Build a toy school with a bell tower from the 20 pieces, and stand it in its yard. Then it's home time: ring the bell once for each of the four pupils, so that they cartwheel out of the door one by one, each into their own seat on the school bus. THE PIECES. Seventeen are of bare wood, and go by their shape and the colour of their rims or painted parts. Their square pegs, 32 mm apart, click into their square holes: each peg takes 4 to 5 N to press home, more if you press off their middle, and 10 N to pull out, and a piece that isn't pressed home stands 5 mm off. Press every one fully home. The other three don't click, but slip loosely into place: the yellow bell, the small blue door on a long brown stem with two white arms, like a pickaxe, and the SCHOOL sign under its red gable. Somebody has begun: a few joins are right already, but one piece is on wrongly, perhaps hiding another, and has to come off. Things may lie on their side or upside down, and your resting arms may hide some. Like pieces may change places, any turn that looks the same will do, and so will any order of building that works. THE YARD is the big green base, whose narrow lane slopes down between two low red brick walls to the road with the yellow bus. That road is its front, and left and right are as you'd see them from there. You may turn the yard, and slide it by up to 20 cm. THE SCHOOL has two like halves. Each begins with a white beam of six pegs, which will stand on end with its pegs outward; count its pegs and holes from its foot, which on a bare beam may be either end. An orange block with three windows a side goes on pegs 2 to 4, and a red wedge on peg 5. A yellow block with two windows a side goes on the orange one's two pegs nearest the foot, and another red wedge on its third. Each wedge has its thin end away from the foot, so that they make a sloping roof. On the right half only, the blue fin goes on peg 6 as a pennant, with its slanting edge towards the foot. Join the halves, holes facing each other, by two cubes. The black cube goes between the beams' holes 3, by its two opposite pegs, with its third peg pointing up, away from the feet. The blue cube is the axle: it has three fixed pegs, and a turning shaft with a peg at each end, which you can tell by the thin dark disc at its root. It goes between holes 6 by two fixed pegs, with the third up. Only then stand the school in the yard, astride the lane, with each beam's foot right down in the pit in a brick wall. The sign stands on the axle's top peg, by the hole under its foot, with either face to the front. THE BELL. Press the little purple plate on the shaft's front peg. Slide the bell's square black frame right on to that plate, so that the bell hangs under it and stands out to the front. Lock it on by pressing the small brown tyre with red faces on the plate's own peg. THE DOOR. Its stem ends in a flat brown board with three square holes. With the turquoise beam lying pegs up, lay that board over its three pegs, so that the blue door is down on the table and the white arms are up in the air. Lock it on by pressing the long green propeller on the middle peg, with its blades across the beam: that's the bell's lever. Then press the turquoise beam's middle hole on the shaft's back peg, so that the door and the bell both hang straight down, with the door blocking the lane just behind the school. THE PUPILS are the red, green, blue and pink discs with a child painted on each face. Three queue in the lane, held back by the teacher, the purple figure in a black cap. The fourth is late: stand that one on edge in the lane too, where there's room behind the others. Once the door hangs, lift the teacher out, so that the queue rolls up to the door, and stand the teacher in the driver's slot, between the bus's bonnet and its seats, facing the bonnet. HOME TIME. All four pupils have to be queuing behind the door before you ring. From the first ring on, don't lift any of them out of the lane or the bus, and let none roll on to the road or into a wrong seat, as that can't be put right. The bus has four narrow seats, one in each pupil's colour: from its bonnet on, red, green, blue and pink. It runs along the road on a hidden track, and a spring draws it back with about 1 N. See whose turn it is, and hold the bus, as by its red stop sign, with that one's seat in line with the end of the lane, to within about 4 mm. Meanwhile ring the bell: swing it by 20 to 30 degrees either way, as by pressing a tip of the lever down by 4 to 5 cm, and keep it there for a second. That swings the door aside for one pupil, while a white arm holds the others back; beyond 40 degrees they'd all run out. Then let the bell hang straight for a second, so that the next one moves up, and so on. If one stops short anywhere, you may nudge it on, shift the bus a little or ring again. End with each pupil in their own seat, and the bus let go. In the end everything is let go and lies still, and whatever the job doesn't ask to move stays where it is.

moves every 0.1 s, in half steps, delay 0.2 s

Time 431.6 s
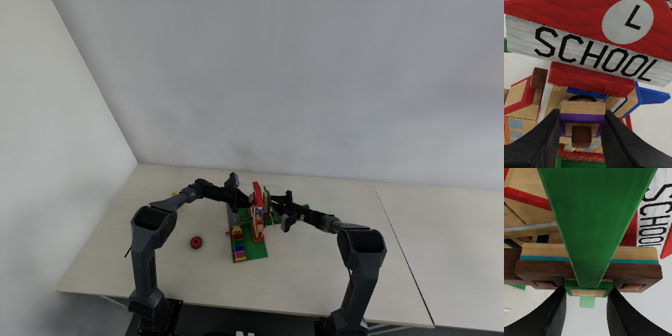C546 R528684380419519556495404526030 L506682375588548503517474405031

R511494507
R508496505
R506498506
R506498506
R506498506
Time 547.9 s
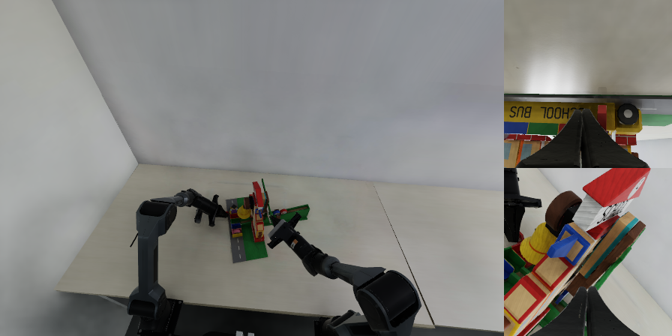C546 R528680358452529583567452556000 L478722381572570499500502600000

R496464504506498504500 L502498496
R496468506506500504500
R498472506506500504500
R496474506506500504500
R496474506506500504500
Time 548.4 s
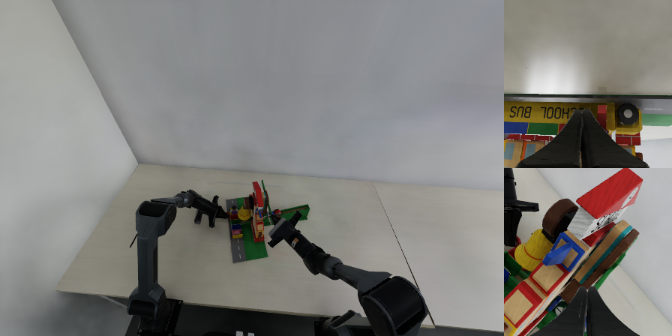C546 R528679358452529583567452556000 L478722380572570499500502600000

R496474506506500504500
R498478504504500504500
R498488502
R500494500
hold
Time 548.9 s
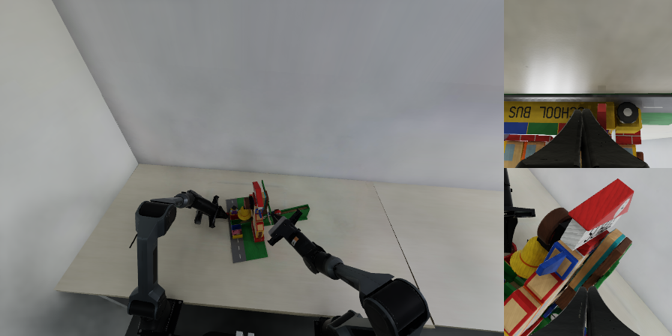C546 R528675358452527583568451555000 L478722380571570500500501600000

hold
hold
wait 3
R500508500502498500500
R498518500504498498500
R498530500
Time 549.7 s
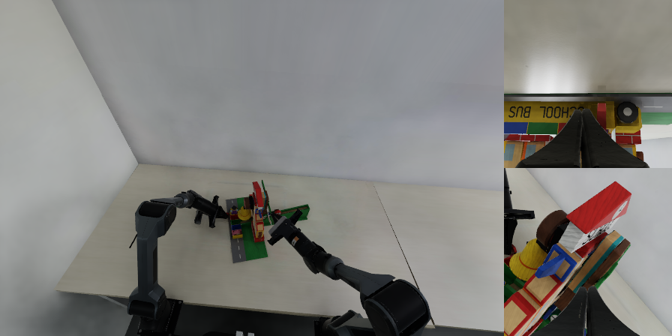C546 R528675358452527583568451555000 L478722380571570500500501600000

R498544498
R500548498
R500542498
R500536496
R500532496
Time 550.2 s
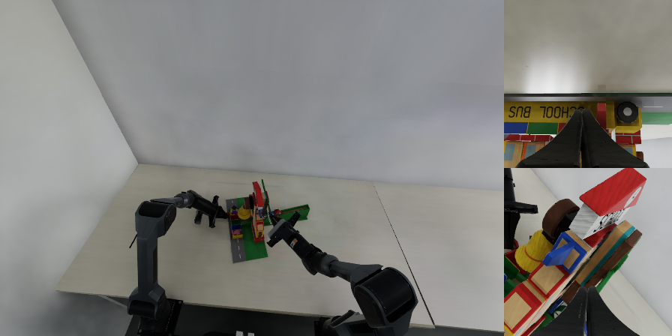C546 R527681359451526583567450555000 L478722380571570500500501600000

R500528496
R502528496
R502528496
R502528494
R502528494
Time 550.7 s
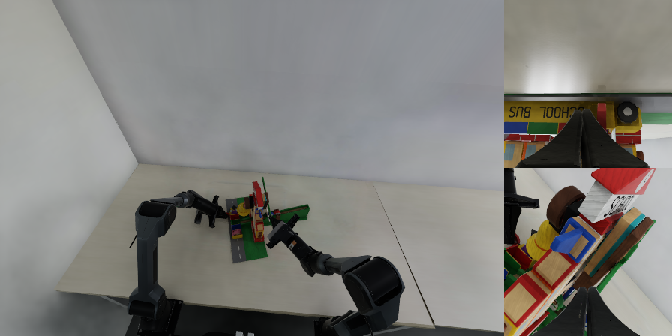C546 R527685359451525584568450554000 L478722380571570500500501600000

R502526494
R504524494
R503524492494500496500
R503524492494500496500
R503526492494500496500
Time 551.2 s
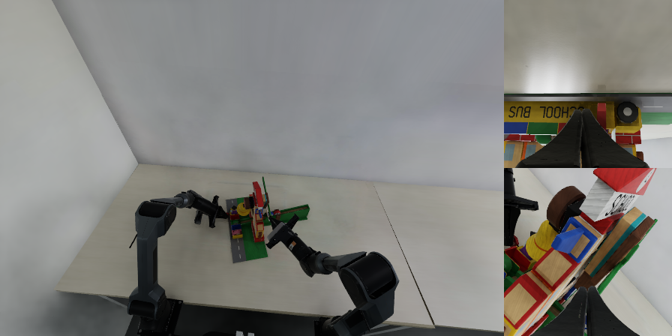C546 R527685360450522584568450554000 L478722380571570500500501600000

R501526492494500496500
R501522492494500496500
R504518494496500496500
R502504498
hold
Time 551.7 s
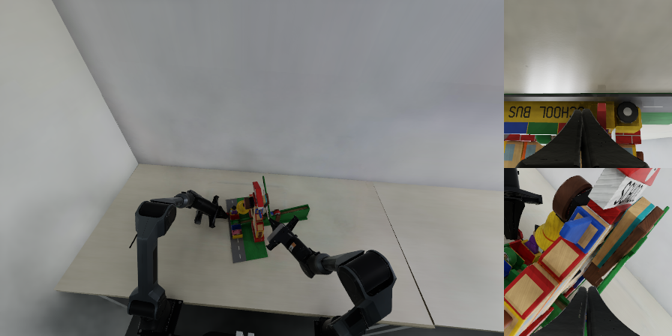C546 R527689359451526583567451555000 L478722380571570500500501600000

hold
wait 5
R500492502500502502500 L498500506
R502484502 L497500512
R502472502 L496500524
R500460502 L494500534
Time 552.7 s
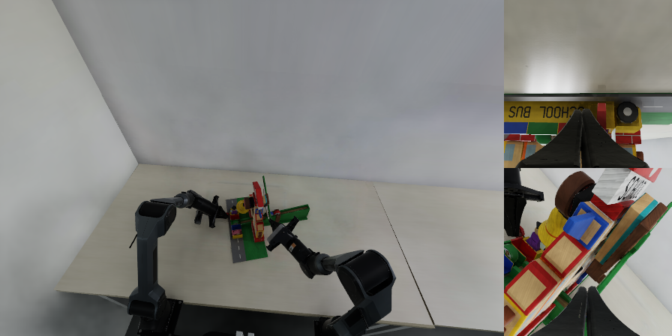C546 R527689358451526583567451555000 L478722380571570500500500600000

R500454502 L494502530
R498454504 L495502520
R496460504 L497502512
R496464504 L498504504
R496468502 L498504500
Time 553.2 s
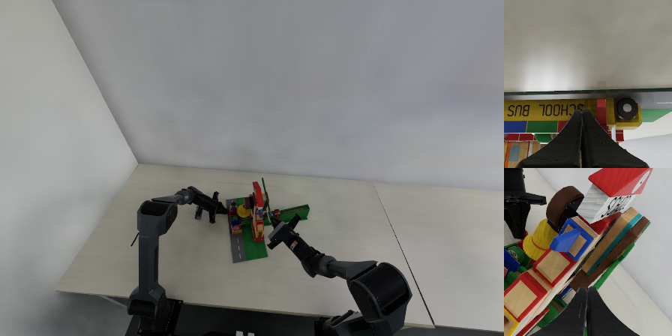C546 R528682358452527584568451555000 L478721386571571501499499600000

R496468502 L500504498
R496470502 L500504498
R496470504 L500504498
R496470504 L500504498
R496474504 L500504496
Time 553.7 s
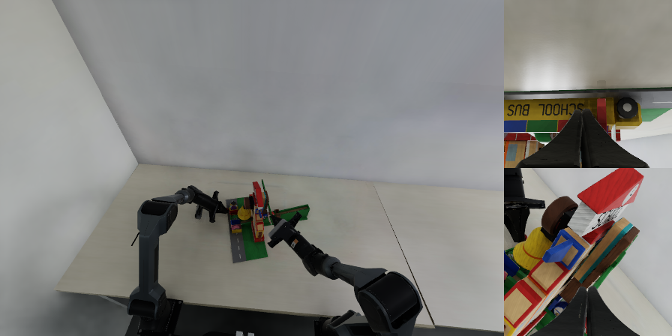C546 R528679358452528583568451555000 L478721386571570501499499600000

R496478504 L500504496
R498482504 L498504498
R498482504
R496482504
R496482504
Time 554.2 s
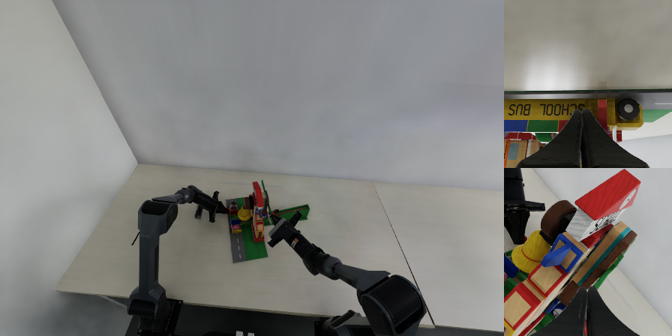C546 R528678358452528583568451555000 L478722386571570500500500600000

R498484504
R500490502
R500496502
hold
hold
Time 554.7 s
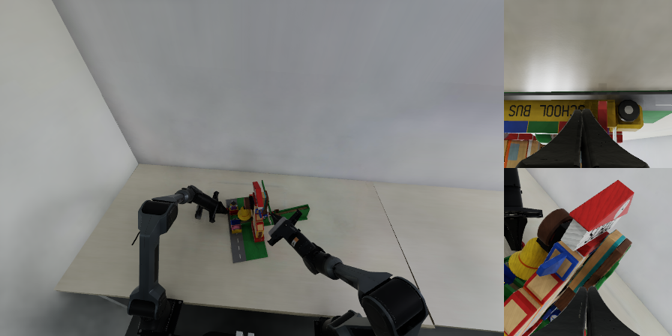C546 R527676358451526584568451555000 L478722386571570500500500600000

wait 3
R500508500
R500516500
R498528500
R498538498
R500544496
R500540496
R500534496
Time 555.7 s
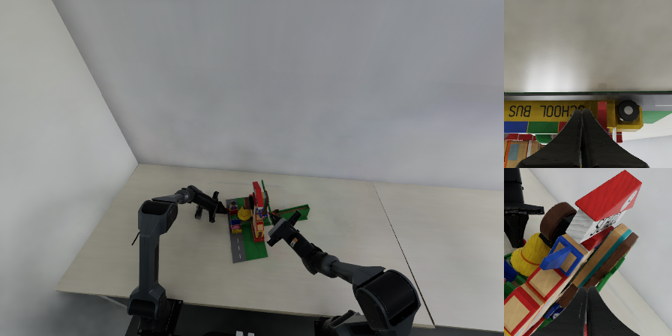C546 R527681359451526583568451555000 L478722386571570500500500600000

R500528496
R500526496
R500526494
R500524494
R502524494
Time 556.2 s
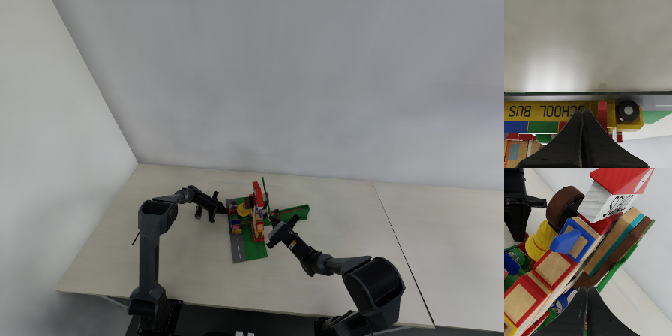C546 R527685359451525584568451554000 L478722386571570500500500600000

R502526494
R501526492
R503524492494500496500
R503524492494500494500
R503526492494500494500
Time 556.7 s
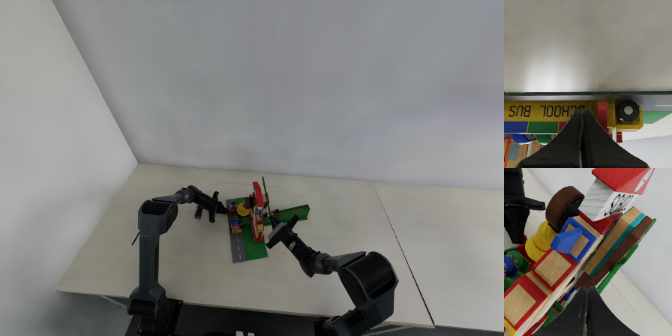C546 R527685360451522584569451553000 L478722386571570500500500600000

R503526492494500494500
R503524492494500494500
R503522492494500496500
R503520492494500496500
R502518494494500496500
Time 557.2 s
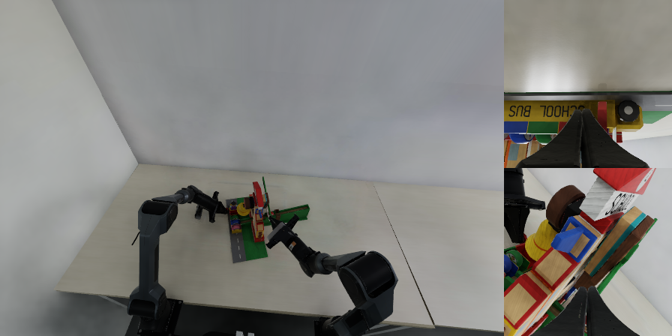C546 R527686360451522584569450553000 L478722386571570500500500600000

R502512496
R498488504
R497478508506500504500
R496478506506500504500
R496480506506500504500
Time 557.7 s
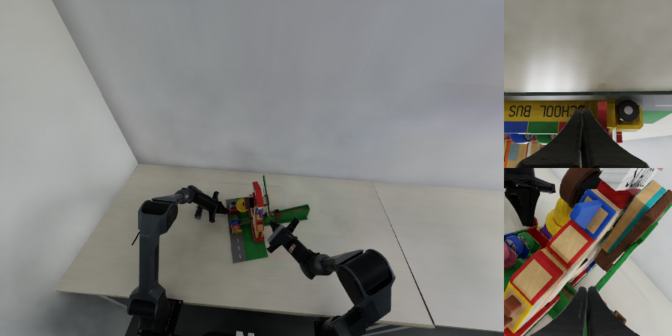C546 R528691358452529583567451556000 L478722386571570500500500600000

R496482506506500504500
R496484506506500504500
R498486504
R498490502
R500494502
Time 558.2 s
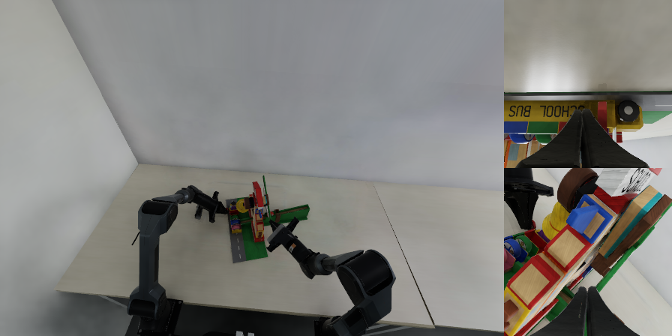C546 R527690358451527583567451555000 L478722386571570500500500600000

hold
hold
hold
hold
R500494500 L501500492
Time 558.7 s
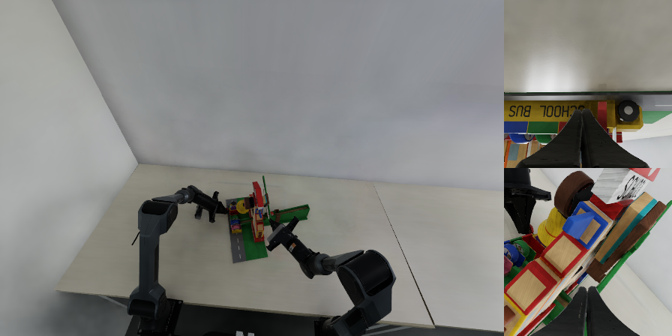C546 R527689358451526583568451555000 L478722386571570500500500600000

R500486500 L503502486
R500474500 L506502468
R502472498 L511498455
R502486498494500498500 L511496463
R502490498492500499500 L516494465
